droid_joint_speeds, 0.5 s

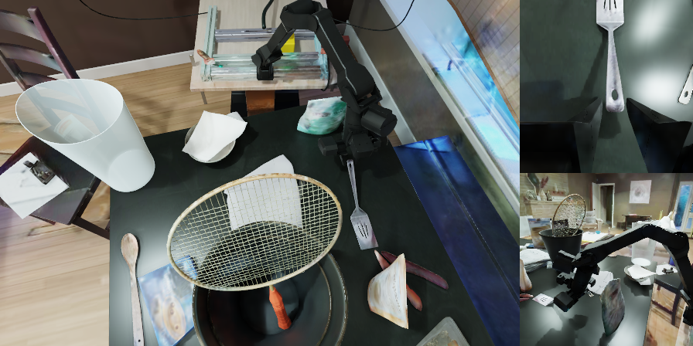R joints 34 121 94 -41 9 23, 420 250 76, 39 7 -92, 16 -99 0, 28. Camera 826 -6 834, -44 -2 -90, 1 100 -2

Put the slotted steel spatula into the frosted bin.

[0.00, 0.00, 0.00, 0.00, 0.00, 0.00, 0.76]
